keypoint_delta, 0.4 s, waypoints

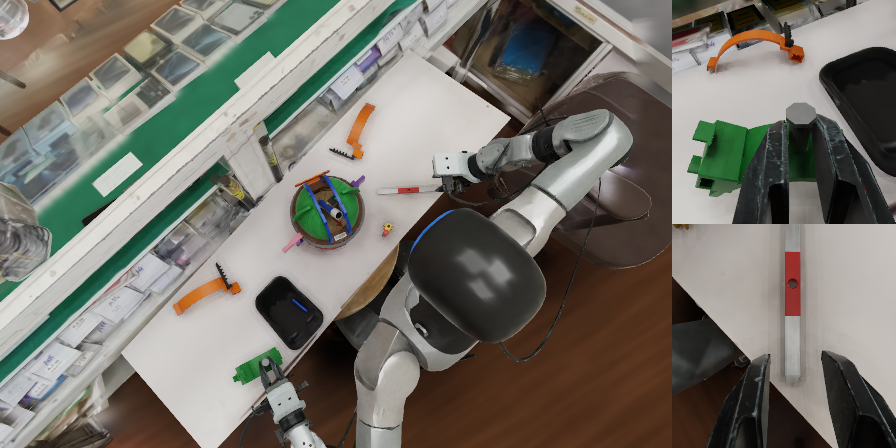R 228 872 311, -53 85 -3, -6 -1 100, 27. L -142 857 -75, -50 26 83, 87 20 46, 11. Camera 919, 0 97 24, 100 0 0

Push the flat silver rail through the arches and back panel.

R504502499504501494504502503 L500500500491498495510502505
